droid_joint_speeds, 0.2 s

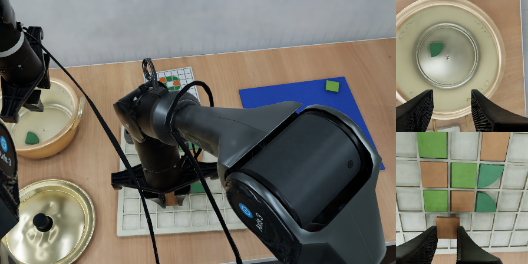R joints 33 103 -59 2 60 38, 218 11 33, -14 -8 -99, -4 -100 8, 24. L joints 7 109 -88 0 68 -71, 396 220 116, 12 2 -99, 98 -18 12, 42. Camera -31 -5 655, 51 -6 -86, -11 -99 0

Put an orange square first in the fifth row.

[0.00, 0.01, 0.00, 0.00, 0.00, 0.00, 0.82, -0.02, 0.00, -0.01, 0.00, 0.01, -0.02, 0.57]
